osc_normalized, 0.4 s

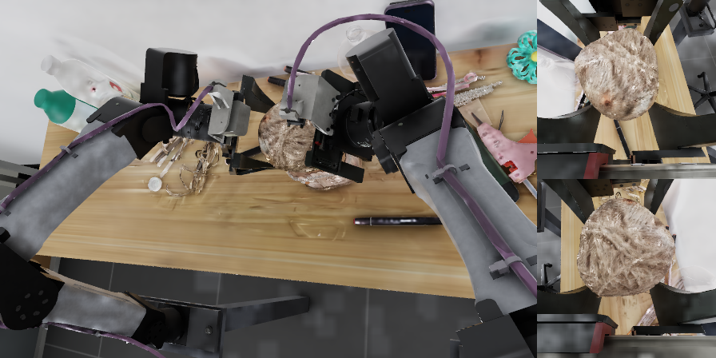R 329 -31 120, 12 85 -52, 99 -14 0, 85. L 331 52 132, -7 -87 -48, -99 10 -4, 85. Camera 136 -211 703, 20 43 -88, 8 -90 -42

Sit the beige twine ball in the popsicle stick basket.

[0.003, 0.001, -0.008, 0.001, 0.000, 0.000, -0.92, 0.000, 0.000, -0.009, -0.001, -0.004, 0.002, -0.92]
